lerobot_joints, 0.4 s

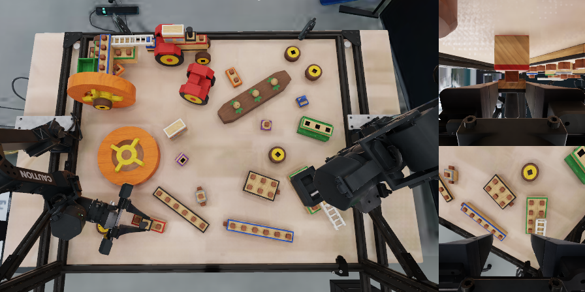R joints 30 81 89 -87 -1 -87, -128 -233 253, -10 15 -98, 44 -88 -18, 51. L joints -59 105 19 59 -38 -18, -240 192 52, -27 -89 -37, 96 -29 0, 31. Camera -172 -22 805, 20 0 -98, -1 -100 0
{"right_j1.pos": 30.2, "right_j2.pos": 81.0, "right_j3.pos": 88.5, "right_j4.pos": -86.6, "right_j5.pos": -0.8, "right_j6.pos": -87.0, "right_grip.pos": 64, "left_j1.pos": -58.7, "left_j2.pos": 105.2, "left_j3.pos": 18.5, "left_j4.pos": 58.6, "left_j5.pos": -38.5, "left_j6.pos": -18.2, "left_grip.pos": 38}

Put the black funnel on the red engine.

{"right_j1.pos": 30.2, "right_j2.pos": 81.0, "right_j3.pos": 88.5, "right_j4.pos": -86.6, "right_j5.pos": -0.8, "right_j6.pos": -87.0, "right_grip.pos": 65, "left_j1.pos": -58.7, "left_j2.pos": 105.8, "left_j3.pos": 18.4, "left_j4.pos": 59.0, "left_j5.pos": -38.5, "left_j6.pos": -18.1, "left_grip.pos": 0}
